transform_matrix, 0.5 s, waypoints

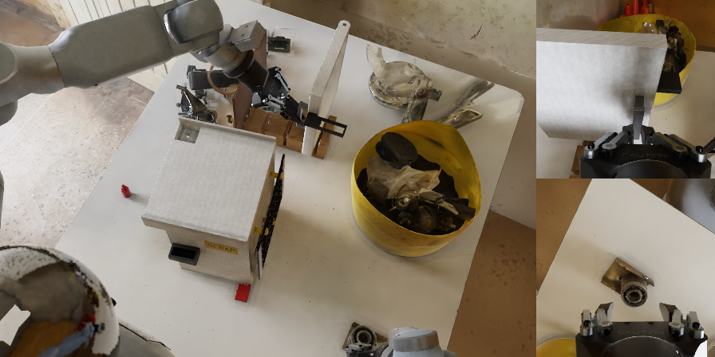R 308 -292 114, 27 21 -94, -61 79 1, 65. L 635 17 174, 12 -67 -73, -98 -19 1, 12. Camera 43 -229 1156, 40 22 -89, 47 -88 0
right matrix: -0.747 -0.609 0.265 0.308 -0.571 0.793 0.212 -0.292 -0.339 0.006 -0.941 0.114; gripper: 0.065
left matrix: 0.142 -0.982 0.122 0.635 -0.714 -0.187 -0.674 0.017 0.685 0.009 -0.728 0.174; gripper: 0.012

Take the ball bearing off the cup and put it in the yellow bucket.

right matrix: -0.747 -0.608 0.267 0.313 -0.571 0.794 0.209 -0.290 -0.339 0.003 -0.941 0.101; gripper: 0.066
left matrix: 0.146 -0.982 0.118 0.634 -0.716 -0.188 -0.673 0.018 0.683 0.014 -0.730 0.161; gripper: 0.000
